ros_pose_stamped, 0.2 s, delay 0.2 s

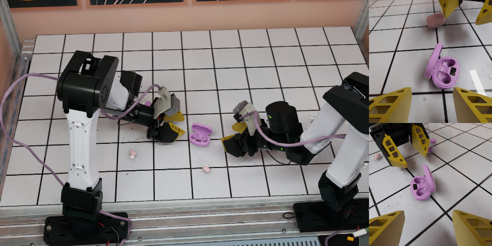R 236 -74 68, 55 72 -43, 79 -62 -3, 54. L 295 60 48, -1 -91 -43, -100 4 -6, 41. Camera -672 116 1124, 67 -5 -74, -7 -100 0
right_pose: {position: {x: 0.2356, y: -0.0735, z: 0.0681}, orientation: {x: -0.763, y: -0.362, z: -0.476, w: 0.246}}
right_gripper: {position: 0.0542}
left_pose: {position: {x: 0.2953, y: 0.0595, z: 0.0477}, orientation: {x: 0.573, y: -0.620, z: 0.389, w: 0.369}}
left_gripper: {position: 0.0411}

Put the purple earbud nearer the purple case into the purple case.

right_pose: {position: {x: 0.2408, y: -0.0767, z: 0.0708}, orientation: {x: -0.761, y: -0.361, z: -0.486, w: 0.232}}
right_gripper: {position: 0.0537}
left_pose: {position: {x: 0.3146, y: 0.0761, z: 0.0476}, orientation: {x: 0.670, y: -0.639, z: 0.276, w: 0.258}}
left_gripper: {position: 0.0377}
